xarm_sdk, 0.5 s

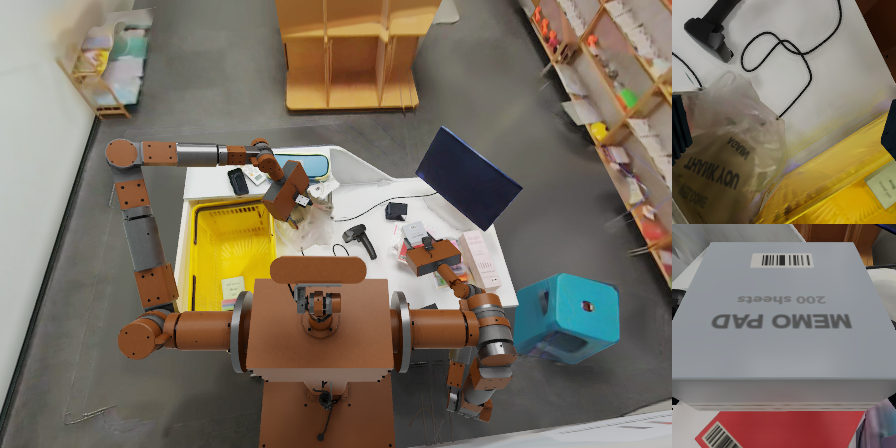R 403 -328 167, 83 26 -50, 30 -95 0, 75. L 409 75 344, -15 -30 -94, -90 43 0, 88. Camera -176 -23 1370, 47 -1 -88, -1 -100 1
right.set_servo_cartesian([402.9, -327.5, 166.8, -179.8, -60.3, 17.3])
right.set_gripper_position(720)
left.set_servo_cartesian([409.0, 74.9, 343.6, 180.0, -19.8, -115.7])
left.set_gripper_position(849)

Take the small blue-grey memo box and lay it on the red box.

right.set_servo_cartesian([401.9, -347.7, 141.4, -179.7, -59.8, 15.2])
right.set_gripper_position(327)
left.set_servo_cartesian([408.8, 74.9, 343.6, 180.0, -19.8, -115.7])
left.set_gripper_position(850)
